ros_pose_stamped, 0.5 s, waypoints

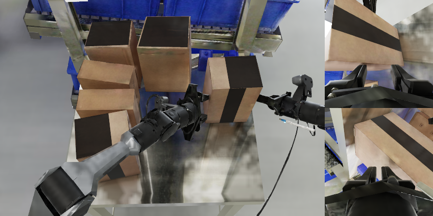R 439 -279 107, 57 69 -45, -26 67 70, 9. L 397 -98 130, 55 -56 -61, -71 7 -70, 46. Camera -33 -7 881, 50 4 -87, 1 -100 -3
right_pose: {position: {x: 0.4387, y: -0.2787, z: 0.1074}, orientation: {x: 0.006, y: 0.850, z: 0.406, w: 0.335}}
right_gripper: {position: 0.0090}
left_pose: {position: {x: 0.3972, y: -0.0982, z: 0.1297}, orientation: {x: -0.527, y: 0.728, z: -0.434, w: 0.067}}
left_gripper: {position: 0.0455}

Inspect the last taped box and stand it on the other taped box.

right_pose: {position: {x: 0.4392, y: -0.2964, z: 0.1052}, orientation: {x: 0.005, y: 0.853, z: 0.402, w: 0.334}}
right_gripper: {position: 0.0100}
left_pose: {position: {x: 0.3970, y: -0.0834, z: 0.1251}, orientation: {x: -0.524, y: 0.732, z: -0.430, w: 0.071}}
left_gripper: {position: 0.0448}
